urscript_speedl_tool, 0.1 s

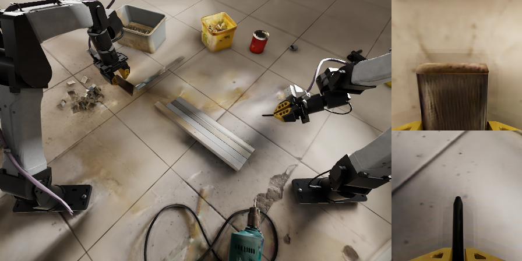R 296 517 352, -82 58 4, 4 -1 100, 6. L -297 510 507, -1 100 -7, 64 5 77, 34. Camera 552, 1 88 48, 100 -1 0

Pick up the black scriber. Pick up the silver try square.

speedl(in_tool([0.077, -0.046, 0.043, -0.34, -0.20, 0.28]), a=5) # right
rq_move(255) # right
speedl(in_tool([-0.130, -0.017, -0.017, -0.02, -0.01, 0.00]), a=5) # left
rq_move(255) # left
